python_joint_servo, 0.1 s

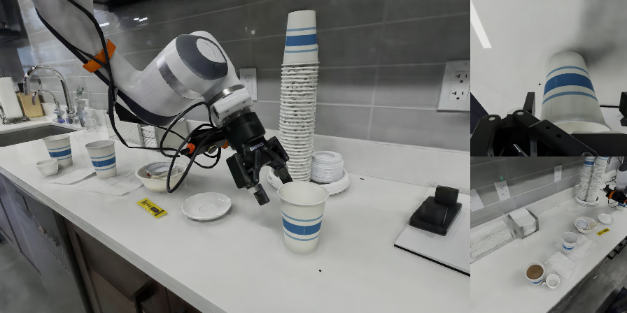R joints -30 19 3 -115 -52 137 105, 534 -374 94, -4 -56 -83, 100 -4 -1, 88. Camera 133 -581 337, 75 57 -34, 59 -80 -5
arm.servo_j([-0.518, 0.330, 0.048, -2.010, -0.908, 2.389, 1.825])
arm.gripper.move(0.088)

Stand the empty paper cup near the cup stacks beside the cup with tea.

arm.servo_j([-0.527, 0.390, 0.014, -1.985, -0.953, 2.441, 1.862])
